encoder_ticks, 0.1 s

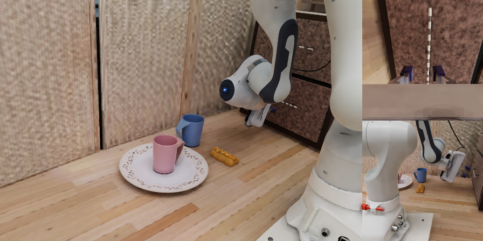R joints 8 25 -30 -139 -97 124 117, 386 -343 147, -7 -95 -29, -2 -29 96, 37. Camera -153 626 505, 68 -62 -41, -64 -76 9
2134,2332,1701,472,946,3456,3376,37

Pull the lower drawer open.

2110,2338,1693,485,922,3475,3376,36
